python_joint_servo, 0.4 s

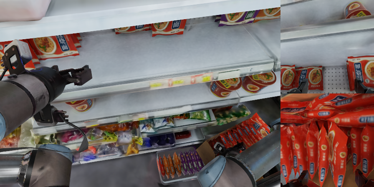R joints 30 7 131 -268 -74 -82, 370 -516 -520, 57 -38 -73, -28 74 -61, 88. L joints 10 -148 127 -84 -34 -71, 374 235 172, 84 0 -54, -1 100 -1, 87. Camera 73 1 511, 54 7 -84, 6 -100 -4
right.servo_j([0.532, 0.115, 2.295, -4.679, -1.287, -1.422])
right.gripper.move(0.088)
left.servo_j([0.181, -2.588, 2.214, -1.468, -0.599, -1.247])
left.gripper.move(0.087)

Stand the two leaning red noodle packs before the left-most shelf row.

right.servo_j([0.518, 0.155, 2.278, -4.718, -1.269, -1.434])
